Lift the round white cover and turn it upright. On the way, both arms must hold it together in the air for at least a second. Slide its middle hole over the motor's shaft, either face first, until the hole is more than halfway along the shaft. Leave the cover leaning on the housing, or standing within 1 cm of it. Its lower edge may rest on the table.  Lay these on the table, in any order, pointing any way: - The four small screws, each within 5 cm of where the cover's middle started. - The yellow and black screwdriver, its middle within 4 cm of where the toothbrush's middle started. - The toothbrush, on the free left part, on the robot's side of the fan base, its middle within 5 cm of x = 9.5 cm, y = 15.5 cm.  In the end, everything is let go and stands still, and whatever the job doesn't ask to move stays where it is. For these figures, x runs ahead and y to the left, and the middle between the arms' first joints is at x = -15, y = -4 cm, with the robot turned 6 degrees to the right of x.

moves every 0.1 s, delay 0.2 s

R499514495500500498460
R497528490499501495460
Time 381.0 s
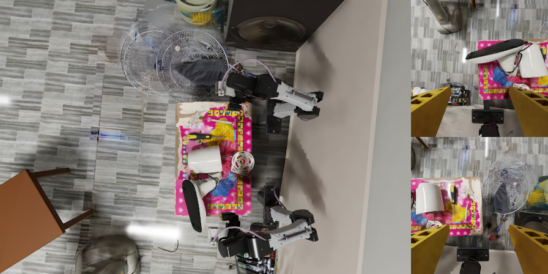C588 R519808307455589504503497600094 L512810165457590496500505600094

R498525491499501496462
R499524491500503496479
R497528490500504496490
R498535486500504494500
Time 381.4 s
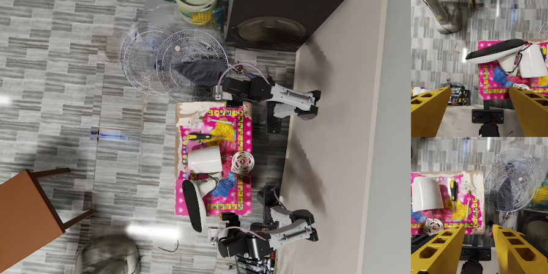C588 R518817304461592503502498600039 L512810165457590496500505600094

R499523492500504496500
R498523492500504496500
R496529491500504495500
R496539487499504491500
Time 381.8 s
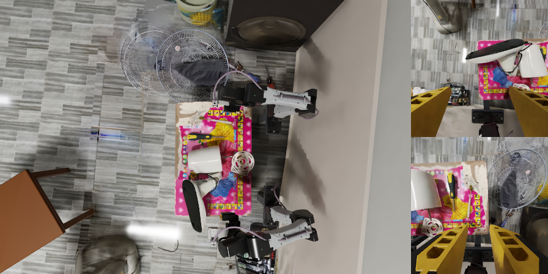C588 R518827300467594503503498600034 L512810165457590496500505600094

R497528491500504493500
R497528491500504493500
R496530490500504493500
R496539487500504491500
